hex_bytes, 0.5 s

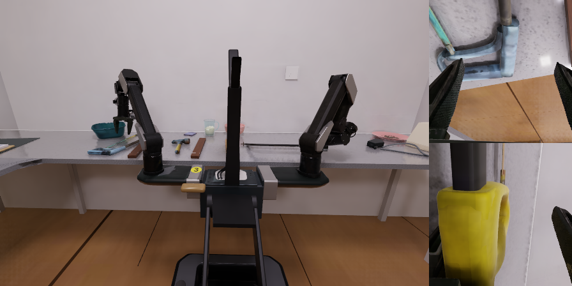R 539 335 1038, -31 38 87, 2 -91 41, 71. L -516 284 1082, -6 98 -19, 92 -1 -38, 80. Camera 389, 0 31 95, 100 0 0

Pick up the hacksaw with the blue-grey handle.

7EA7896F699868A8BB3227EF80CA3D7E37E87F378B
